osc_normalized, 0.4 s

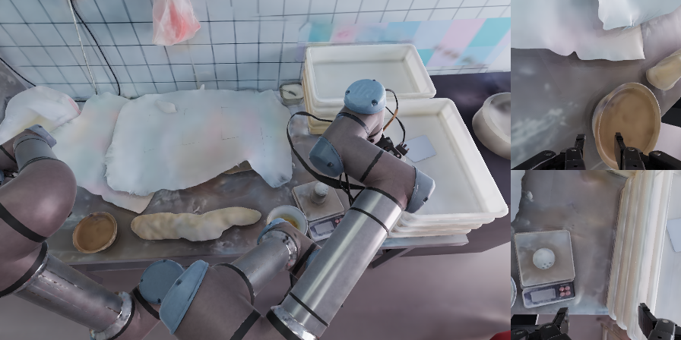R 252 -351 340, 1 -30 -95, 16 -94 30, 74. L 264 626 115, -24 -41 -88, -44 -76 48, 34. Camera -143 -32 1041, 50 -1 -86, -5 -100 -1

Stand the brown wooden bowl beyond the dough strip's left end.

[0.000, 0.000, 0.000, 0.000, 0.000, 0.000, -0.69, -0.001, -0.002, -0.001, -0.001, -0.001, -0.001, -0.60]
